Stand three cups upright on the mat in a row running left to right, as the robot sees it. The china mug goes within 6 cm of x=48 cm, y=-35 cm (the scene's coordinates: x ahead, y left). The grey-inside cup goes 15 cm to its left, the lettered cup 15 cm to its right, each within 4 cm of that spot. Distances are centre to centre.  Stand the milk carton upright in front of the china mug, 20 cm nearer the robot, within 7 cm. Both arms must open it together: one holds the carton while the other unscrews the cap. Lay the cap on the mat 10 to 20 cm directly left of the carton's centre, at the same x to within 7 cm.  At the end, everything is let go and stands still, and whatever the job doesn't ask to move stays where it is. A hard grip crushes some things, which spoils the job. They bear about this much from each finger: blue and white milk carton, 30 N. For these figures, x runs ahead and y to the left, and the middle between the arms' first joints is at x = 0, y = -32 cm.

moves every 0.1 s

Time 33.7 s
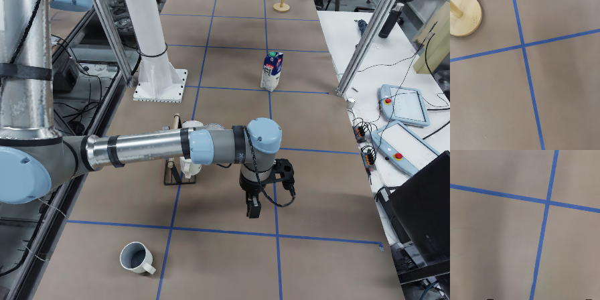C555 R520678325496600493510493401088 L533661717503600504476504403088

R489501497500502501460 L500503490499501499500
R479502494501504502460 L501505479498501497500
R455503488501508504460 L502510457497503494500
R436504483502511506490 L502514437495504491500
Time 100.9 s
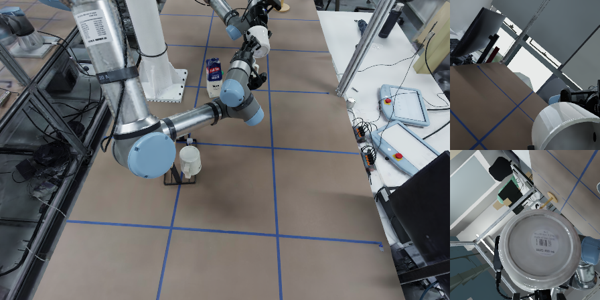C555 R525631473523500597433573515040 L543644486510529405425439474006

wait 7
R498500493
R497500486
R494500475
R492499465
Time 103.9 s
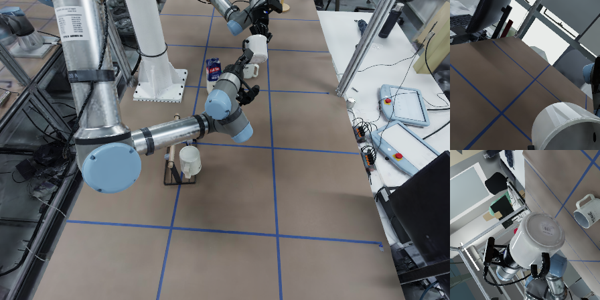C555 R516637451526517595444583500080 L543655492505551414423448464006

R455539431455489474508 L501574545547511498495
R455538431453484474508 L501575545548511498495
R456536433453478476500 L500578544549512498495
R457535435453474478500 L500580543549512498495
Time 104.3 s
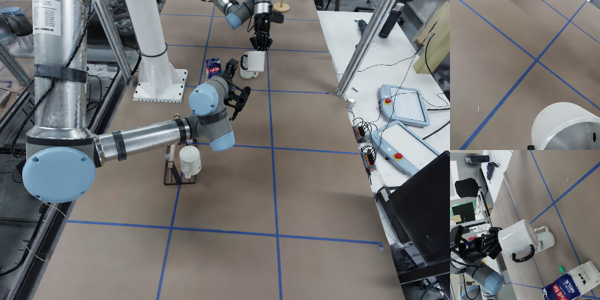C555 R506647435523547585466586462088 L545674503501581441418467453006

R459532439456471481500 L498583538551513498495
R461530443458470484500 L497587535553514498495
R463527446460469487500 L497584529548512498495
R465526449462469490500 L496580524542511498495
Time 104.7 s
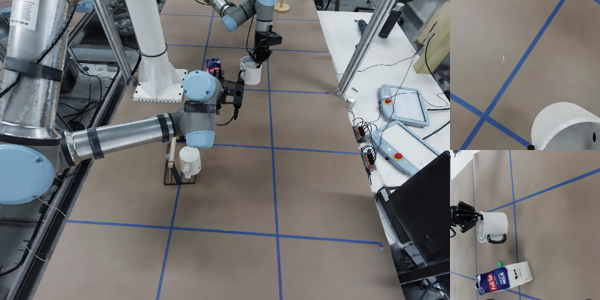C555 R498655421514573567491568428088 L545695511499598479413489452006

R465525450463469492500 L496567517529508499495
R465525451464468494500 L496556510519505500495
R464526448463466496500 L497544505510503500495
R462527445462464498500 L497534502505502500495
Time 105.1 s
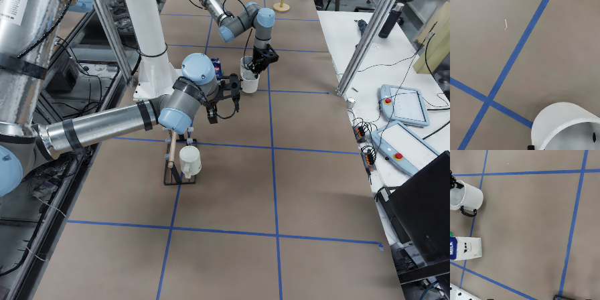C555 R491661409505590544516543411088 L544709515499600499410498455006

R459529441461461502500 L497523500
R457531437460459506500 L498514499
R456531436462460511500 L498508498
R456530436464462515500 L498504498
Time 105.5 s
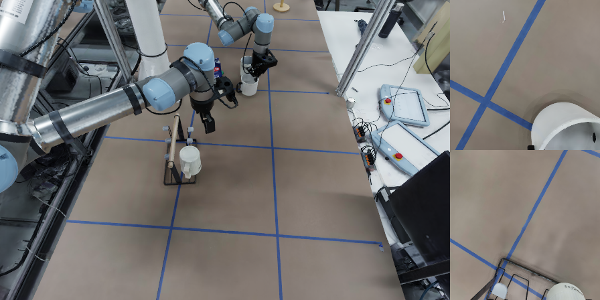C555 R482669395493599513545514412088 L544713515499600500410499456006

R462525445471469515500 L498502498
R469520455477475514500 L498500498
R479512470485483510500 L498500498
R487507482491490507500
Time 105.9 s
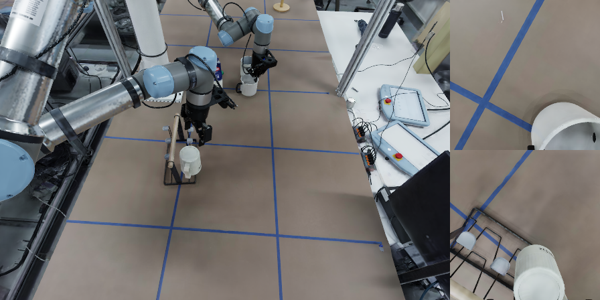C555 R474674384482598489562503422088 L544714515499600500410499456006

R493503490495494504500
R496501496498497502500
R498501498
hold
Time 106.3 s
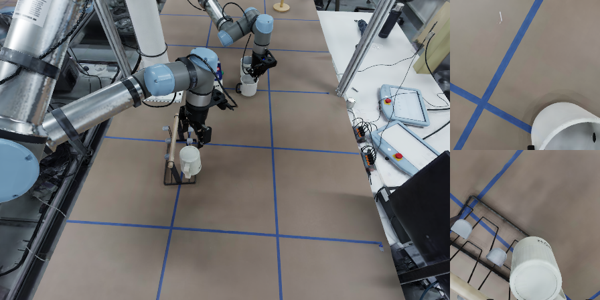C555 R473675382480597485565502424088 L544714514499600500410499456006

hold
hold
R498509498 L501500501500499500529
R496519496 L501500501500499500529
